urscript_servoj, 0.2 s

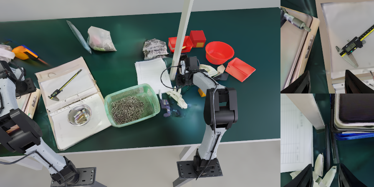R joints 0 110 81 -28 -5 2, 484 -296 91, 54 8 -84, 2 -100 -8, 34. L joints 32 106 102 -57 6 10, 399 535 203, 47 17 -87, 34 -94 -1, 45. Camera -134 -27 882, 57 -2 -82, -6 -100 -2
servoj([-0.0002, 1.9177, 1.4090, -0.4893, -0.0817, 0.0282]) # right
rq_move(166) # right
servoj([0.5530, 1.8479, 1.7847, -0.9985, 0.0967, 0.1788]) # left
rq_move(137) # left

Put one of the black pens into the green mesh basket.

servoj([-0.0163, 1.9187, 1.3793, -0.4712, -0.0905, 0.0061]) # right
rq_move(162) # right
rq_move(136) # left
